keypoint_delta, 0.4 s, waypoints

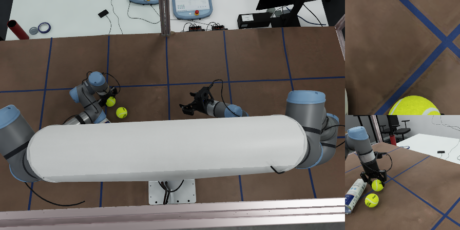R 46 1299 546, -69 55 47, 63 12 77, 87. L -414 1548 644, 0 100 0, 68 0 73, 68. Camera 1587, -1 94 33, 100 2 0

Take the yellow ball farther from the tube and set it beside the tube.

R500500500497500497503501504 L501500501513499514486499485
